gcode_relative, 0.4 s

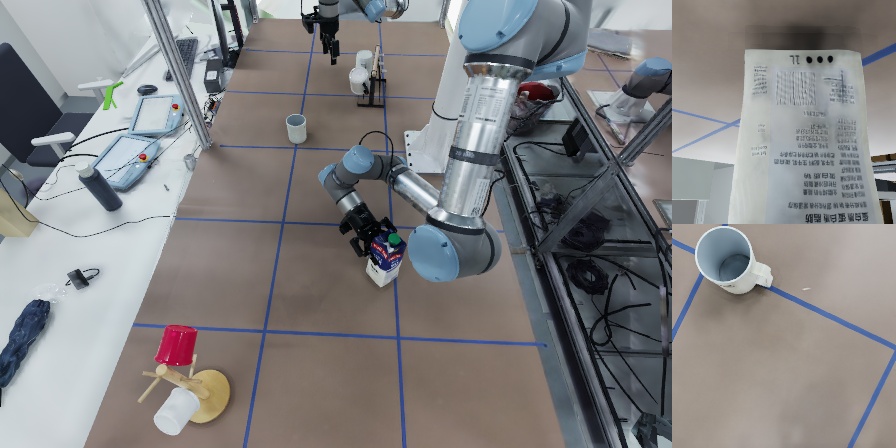R 460 -248 272, -1 0 -100, 40 -91 0, 87. L 248 599 135, -59 71 -38, -76 -65 -3, 82. Camera 384 1125 1028, 2 -58 -81, -100 -4 0

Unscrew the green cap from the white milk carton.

T1 G91 G1 X-2.6 Y39.3 Z0.7 A0.0 B0.0 C5.8 S48.6
T2 G91 G1 X41.4 Y-51.2 Z4.6 A0.1 B-0.1 C-17.5 S81.8
